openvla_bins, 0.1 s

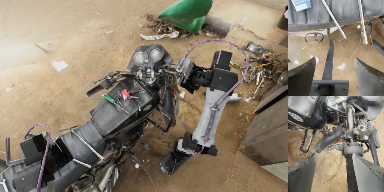R 182 -74 713, -57 -20 80, 42 -90 7, 58. L -349 274 665, -29 12 95, 78 -54 31, 62. Camera 960, 0 -51 -86

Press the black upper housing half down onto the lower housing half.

128 130 126 129 128 127 169 128 128 128 128 128 128 181
